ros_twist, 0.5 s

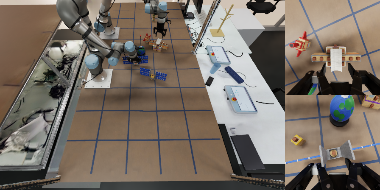R 357 -211 59, 9 35 -93, 99 -15 4, 63. L 615 68 151, 1 1 -100, 92 -38 1, 68. Camera 434 -1131 991, -1 49 -87, 100 -1 -1

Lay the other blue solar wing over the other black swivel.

right_twist: {linear: {x: 0.001, y: -0.001, z: -0.001}, angular: {x: 0.03, y: 0.00, z: 0.00}}
right_gripper: {position: 0.022}
left_twist: {linear: {x: 0.000, y: 0.000, z: 0.000}, angular: {x: 0.00, y: 0.00, z: 0.00}}
left_gripper: {position: 0.068}
